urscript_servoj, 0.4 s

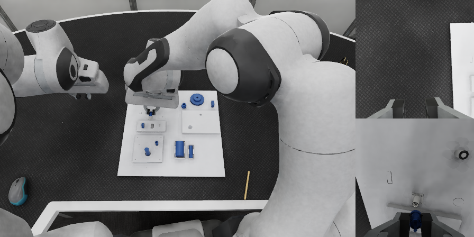R joints 13 37 15 -112 16 133 64, 482 47 51, -35 22 -91, -14 -97 -18, 12. L joints 9 8 -6 -137 2 144 55, 502 270 172, 0 0 -100, -15 -99 0, 21. Camera -11 13 809, 51 -8 -86, -14 -99 0
servoj([0.2214, 0.6508, 0.2557, -1.9482, 0.2802, 2.3273, 1.1175]) # right
rq_move(217) # right
servoj([0.1504, 0.1354, -0.1095, -2.3875, 0.0284, 2.5203, 0.9546]) # left
rq_move(187) # left

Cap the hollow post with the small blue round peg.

servoj([0.2385, 0.6687, 0.2419, -1.9424, 0.2675, 2.3655, 1.1507]) # right
rq_move(255) # right
rq_move(184) # left
